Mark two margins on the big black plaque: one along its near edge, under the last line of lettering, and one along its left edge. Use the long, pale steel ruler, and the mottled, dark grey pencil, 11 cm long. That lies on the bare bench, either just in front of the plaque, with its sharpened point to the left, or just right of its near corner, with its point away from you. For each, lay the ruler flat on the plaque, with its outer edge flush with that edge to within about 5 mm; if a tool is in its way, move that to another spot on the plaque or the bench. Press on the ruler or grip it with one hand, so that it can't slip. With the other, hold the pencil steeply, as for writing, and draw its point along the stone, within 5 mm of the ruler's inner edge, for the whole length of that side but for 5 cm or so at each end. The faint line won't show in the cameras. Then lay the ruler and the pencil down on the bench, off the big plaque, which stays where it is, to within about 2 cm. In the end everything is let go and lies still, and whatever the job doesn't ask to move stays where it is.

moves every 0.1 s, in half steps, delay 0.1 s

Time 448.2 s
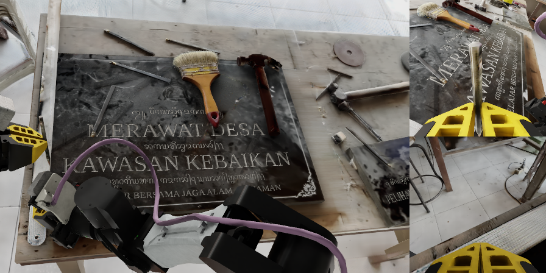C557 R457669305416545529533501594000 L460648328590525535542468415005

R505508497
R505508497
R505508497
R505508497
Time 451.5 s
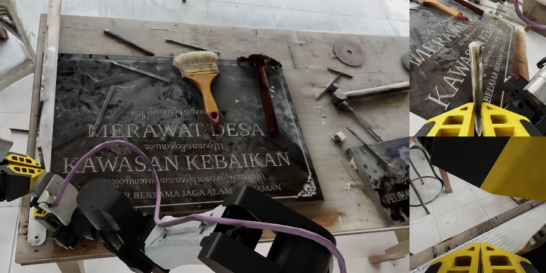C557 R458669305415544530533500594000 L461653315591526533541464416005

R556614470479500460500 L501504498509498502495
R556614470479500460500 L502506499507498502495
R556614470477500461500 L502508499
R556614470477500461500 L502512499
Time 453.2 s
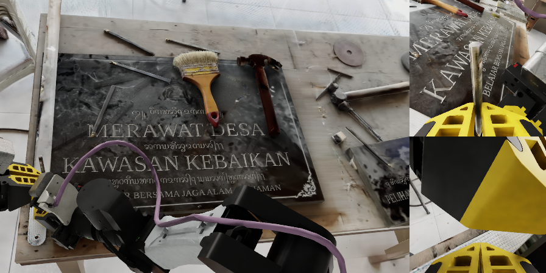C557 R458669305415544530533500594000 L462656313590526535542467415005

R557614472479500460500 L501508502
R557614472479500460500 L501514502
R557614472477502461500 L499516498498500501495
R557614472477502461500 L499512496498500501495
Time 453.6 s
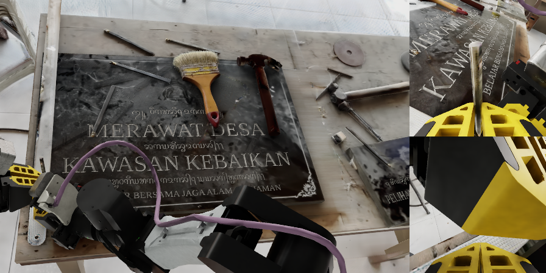C557 R458669305415544530533500594000 L462658313590526535542466416005

R557614472479502460500 L493510498
R557614472479500460500 L487510497
R556614470479500460500 L485510514499498502495
R556614470477500461500 L484508531501498502495
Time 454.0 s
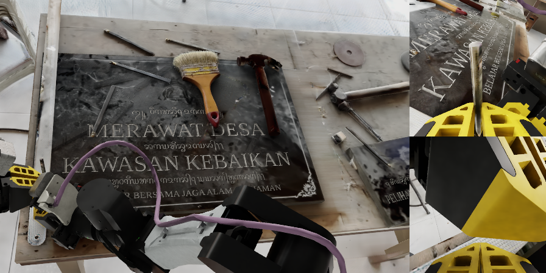C557 R458669305415544530533500594000 L462658313591525534541467415005

R557614472477500461500 L482508548502496501495
R557614472479500460500 L480506557505494503495
R557614472479500460500 L480506557505492505495
R557614472479502460500 L479506560507492504495
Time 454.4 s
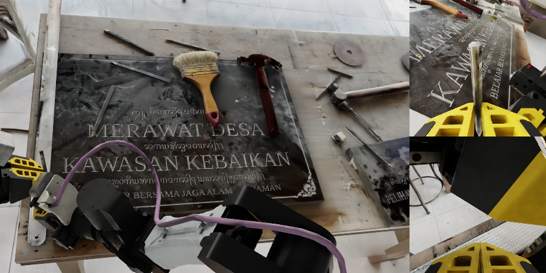C557 R458669305415544530533500594000 L461658318592522532538465414005

R557614472479502460500 L477506562507492504495
R557614472479500460500 L478506564507492504495
R556614470477500461500 L478506564508490506495
R556614470477500461500 L477508562508490506495
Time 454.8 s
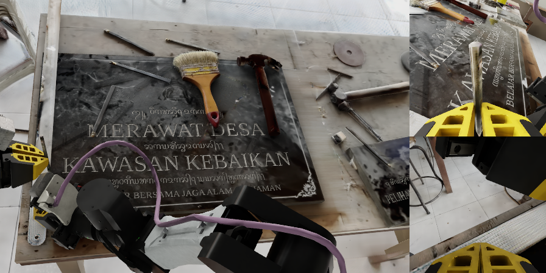C557 R458669305415544530533500594000 L460658326592521533538466414005

R557614472479500460500 L477508562507490504495
R557614472479500460500 L475508563507490504495
R557614472479502460500 L475508563505490505495
R557614472479502460500 L475508563505490505495
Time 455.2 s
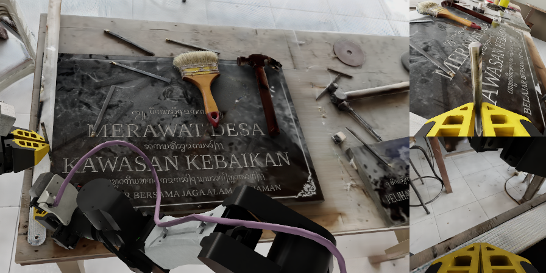C557 R458669305415544530533500594000 L459657333593519533537468413005

R557614472479502460500 L475508563505490505495
R556614470479500460500 L477510560503492505495
R556614470477500461500 L477510560503492505495
R556614470479500460500 L478510558503492503495
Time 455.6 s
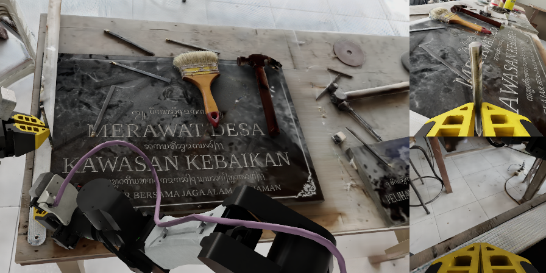C557 R458669305415544530533500594000 L457657341592518535539471413005

R557614472479500460500 L478512556501492504495
R557614472479500460500 L479512553501494502495
R556614470477500461500 L478512556501492502495
R557614472477500461500 L478512556499492502495
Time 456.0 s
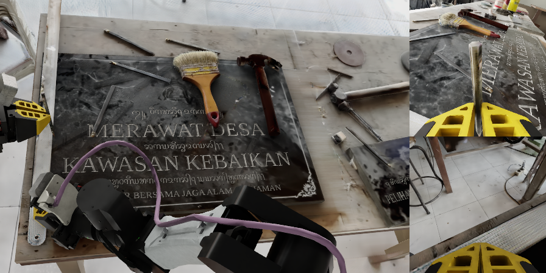C557 R458669305415544530533500594000 L456657349592517536539473412005

R557614472479502460500 L478512556499492502495
R557614472479502460500 L478512556499492502495
R557614472479500460500 L477512554499494502495
R556614470479500460500 L477512554497494503495
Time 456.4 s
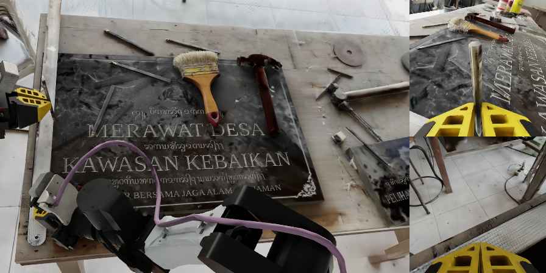C557 R458669305415544530533500594000 L455657356592516537540475412005

R556614470479500460500 L477514554497494503495
R557614472477500461500 L477514554497494503495
R556614470477500461500 L479514553499494502495
R557614472477500461500 L477514554499494502495
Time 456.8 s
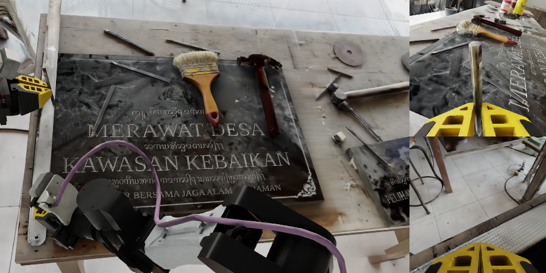C557 R458669305415544530533500594000 L454657364592515537540475412005

R557614472479502460500 L477514552499494502495
R557614472479502460500 L477514552497492503495
R557614472479500460500 L477516552497492503495
R556614470479500460500 L477516554497494503495
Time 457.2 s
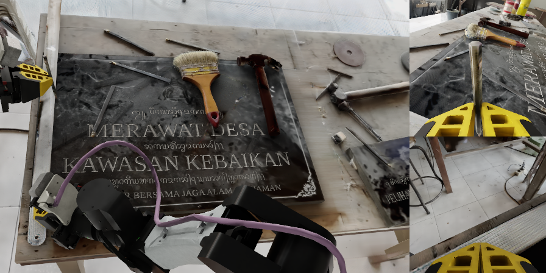C557 R458669305415544530533500594000 L453657371591515538540477412005

R556614470479500460500 L477516554497494503495
R557614472477500461500 L477516552497494503495
R556614470477500461500 L476518550497494503495
R557614472477500461500 L477518552497492503495
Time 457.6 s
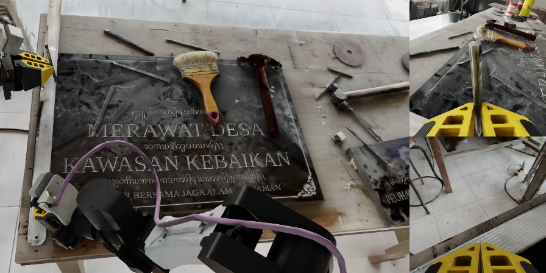C557 R458669305415544530533500594000 L452657378591514538540477411005

R557614472479502460500 L477518552497492503495
R557614472479502460500 L475518552497492503495
R557614472479502460500 L475518552496494501495
R556614470479500460500 L475520552494494502495
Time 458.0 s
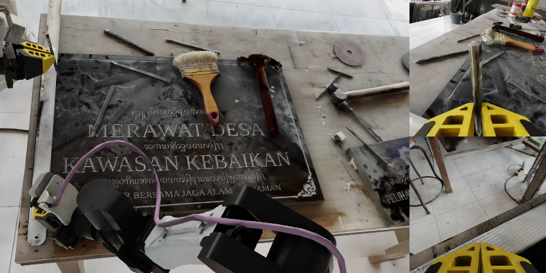C557 R458669305415544530533500594000 L451657386591514539541479411005

R556614470479500460500 L475518552497494503495
R556614470479500460500 L477516552497494503495
R556614470477500461500 L479518537497494503495
R557614472477500461500 L479518522497494503495
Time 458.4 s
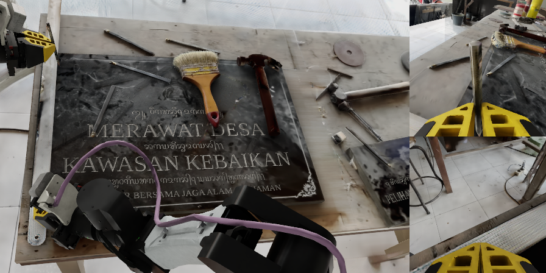C557 R458669305415544530533500594000 L450657393591513539541480411005

R556614470477500461500 L482518511494494502495
R557614472479500460500 L482518509497494503495
R557614472479502460500 L482518509497494503495
R557614472479502460500 L482518509497494503495
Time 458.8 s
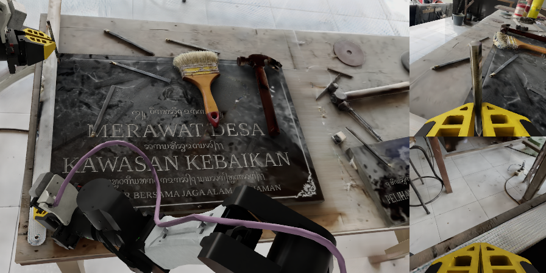C557 R458669305415544530533500594000 L450657393591514539541480411005

R557614472479500460500 L482518509497494503495
R556614470479500460500 L483516507496494501495
R556614470479500460500 L488516503496496501495
R557614472477500461500 L492516502494496502495
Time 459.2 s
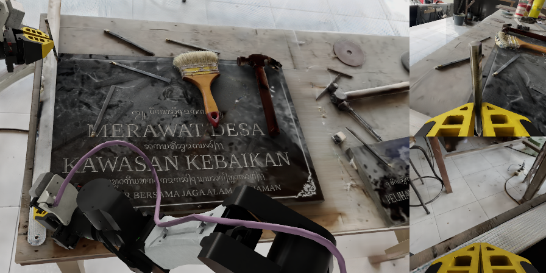C557 R458669305415544530533500594000 L449657394591514540542481411005

R556614470477500461500 L492516502494496502495
R549602474481500466500 L497506503498498501495
R542588480483500469500 L501496502502498499495
R531564485488500478500 L507480502504500501495
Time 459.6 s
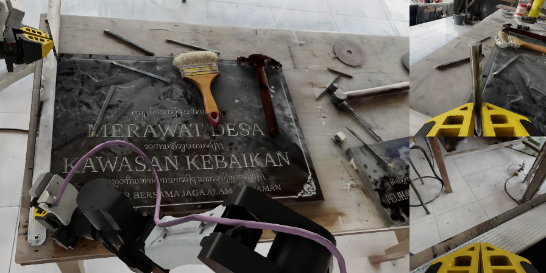C557 R458669305415544530533500594000 L449657394591514540542480411005

R521542492492500486500 L513464503508502500495
R510510497497500497500 L519438503510502499495
R497478505503500505500 L527414501515504500495
R492452508505502509500 L529386492515504502495
R487428514506504513500 L533358483518506504495
R483402523501510510500 L531328463522506506495
R481378530496518507500 L534308441527510509495
R475364544488532503500 L531306415528512513495
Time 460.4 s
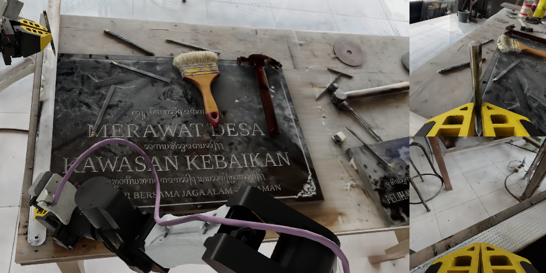C557 R458668305419550530536502593000 L448647392589518543546481413005

R471354553486544502500 L529316401529514515495
R473374561481556499500 L528344389526516518495
R484404564476566494500 L527366385522516519495
R495434568475574492500 L528394395517514516495
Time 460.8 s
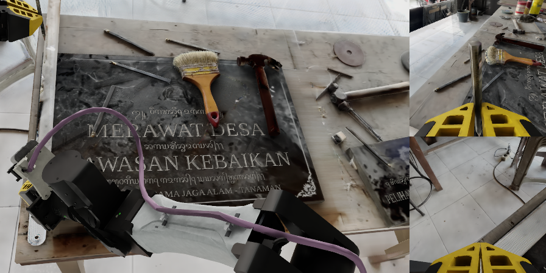C557 R453655312430558541555508583000 L449627380588523542545493411005

R498454571477580492500 L526412404512514513495
R502480568481584491500 L523430423510512508495
R505490567485586490500 L521442439508510506495
R510500561492584492500 L521448453509510502495
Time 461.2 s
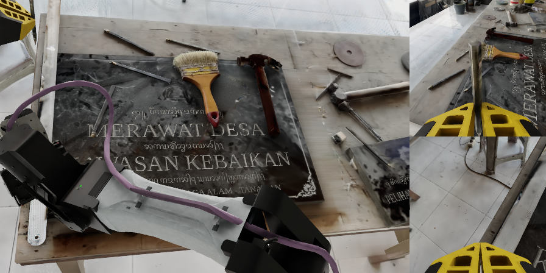C557 R451654321454570555582509557000 L449622371586530541544495410005

R516504558498582492500 L521444463512510499495
R522510550502572493500 L521438470516510498495
R524512541505560495500 L522434473517510495495
R524504529507544496500 L522430473517510495495
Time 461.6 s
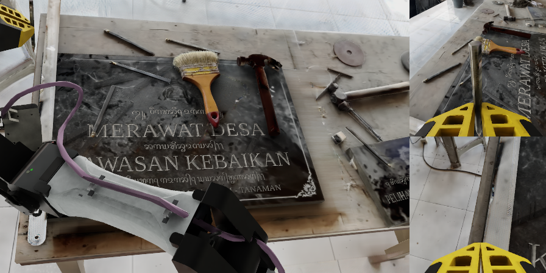C557 R452663328482576562596501526000 L449624370586532539544494410005

R518494522510532499500 L522430475519510495495
R507474519512520505500 L521434478517508495495
R493458519513512511500 L518446481515508494495
R484450519514508515500 L513466488509506495495
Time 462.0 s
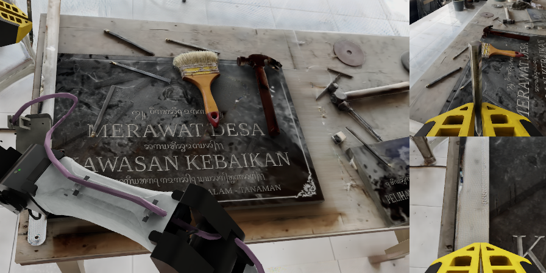C557 R457669328495578562598493516000 L450617368586529541543500410005

R479446520515508517500 L511488495503506495495
R477446521513506519500 L508502500
R476446519513506519500 L502506501
R480454518512504515500 L499508502
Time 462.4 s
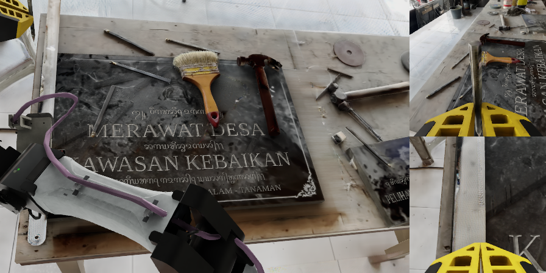C557 R457667329495577564599495515000 L451614366588527539540502408005

R483460513510504514500 L499508504
R486466510507502511500 L499508504
R491476505504500507500 L499508504
R496482501 L499508504
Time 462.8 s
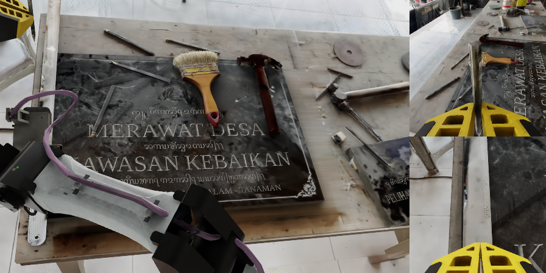C557 R455664331492574567599499513000 L451614366588526539540501408005

R498486501 L499508504
R499486498 L499508504
R501488498 L499508502
R501488498 L499504502
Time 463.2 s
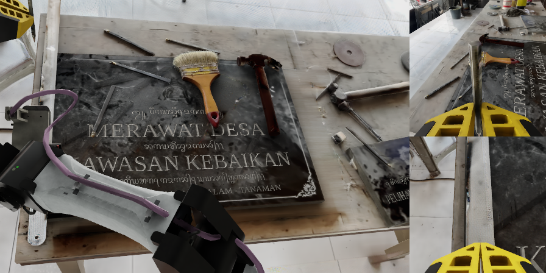C557 R454663331492574567599500513000 L451615367588527539540500408005

R501494498
R503504497
R503512497
R503512497
